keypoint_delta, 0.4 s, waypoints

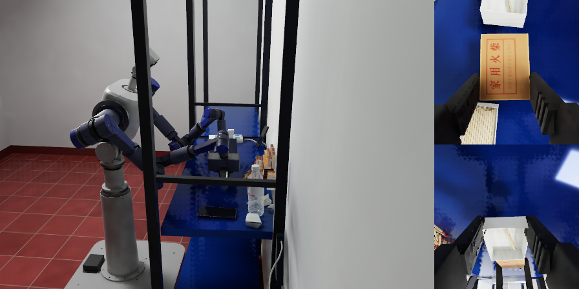R 35 799 1723, 3 91 42, -100 0 8, 33. L 32 794 1827, 4 87 -50, -100 0 -7, 36. Camera 836, 0 34 94, 100 0 0

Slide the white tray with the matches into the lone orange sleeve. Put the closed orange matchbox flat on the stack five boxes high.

R500501505495501501509500502 L500500500507500500493500499
